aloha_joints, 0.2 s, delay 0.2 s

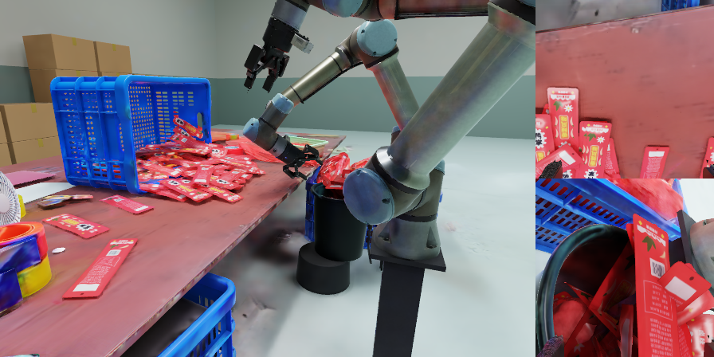R joints 112 -59 96 -73 -104 -70, 326 -94 476, -64 -52 -57, -69 6 72, 88. L joints 60 -123 116 -108 -79 -16, 405 286 788, 46 -2 -89, 17 98 6, 87. Camera 62 1084 790, 35 -90 -28, -93 -36 0
[1.045, -2.148, 2.024, -1.888, -1.370, -0.281, 1.00, 1.961, -1.026, 1.668, -1.278, -1.810, -1.221, 1.00]

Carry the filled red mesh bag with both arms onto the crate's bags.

[0.675, -2.058, 2.166, -2.022, -1.225, -0.342, 1.00, 1.961, -1.026, 1.668, -1.278, -1.810, -1.221, 1.00]
